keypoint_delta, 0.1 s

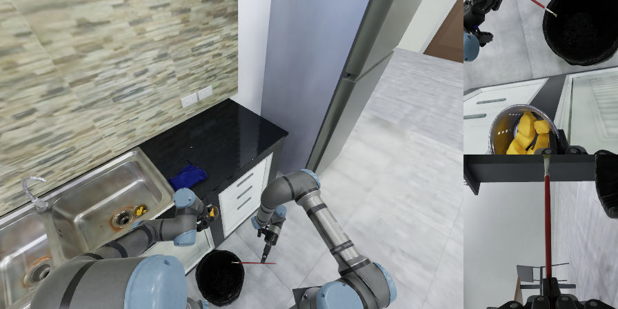R 140 1257 330, -45 -1 -89, 0 100 -1, 5. L -161 936 448, 10 97 22, -81 21 -54, 6. Camera 872, -2 73 68, 100 3 0

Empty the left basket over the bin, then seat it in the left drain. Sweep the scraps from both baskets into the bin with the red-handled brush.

R500500500500505500500496500 L523621506487502487482509475
